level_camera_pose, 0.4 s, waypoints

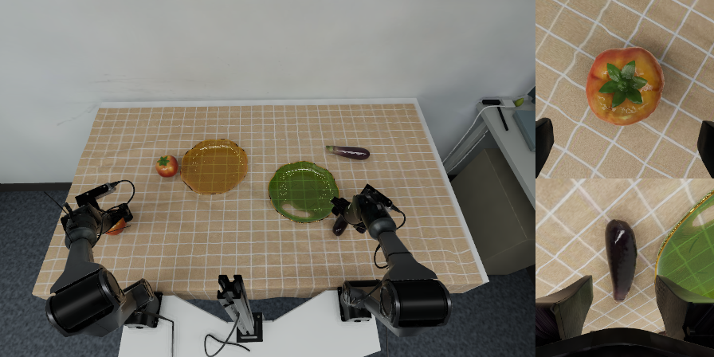R 250 857 393, 3 95 30, -79 -16 59, 60. L -476 851 368, -21 91 35, 86 1 51, 102. Camera 954, 0 85 53, 100 0 0
R562714348503595530421484559060 L381713342479591535586501551102

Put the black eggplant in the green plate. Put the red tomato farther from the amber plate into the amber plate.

R563718350505595529421485560058 L379715344478591536586500552102
